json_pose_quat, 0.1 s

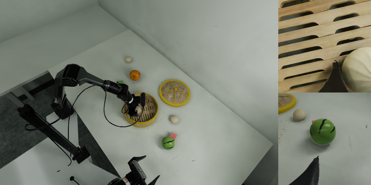R 172 -311 127, 92 -7 -38, -9 -100 -3, 100. L 337 -2 43, 23 -20 -95, -66 -75 0, 59. Camera 45 -385 977, 35 42 -84, 77 -64 0
{"right": {"position": [0.172, -0.311, 0.127], "rotation": [0.010, 0.829, -0.045, 0.557], "gripper": 0.100}, "left": {"position": [0.337, -0.002, 0.043], "rotation": [0.054, 0.924, -0.351, 0.143], "gripper": 0.059}}

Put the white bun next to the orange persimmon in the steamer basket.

{"left": {"position": [0.335, -0.001, 0.052], "rotation": [0.050, 0.923, -0.353, 0.145], "gripper": 0.060}}
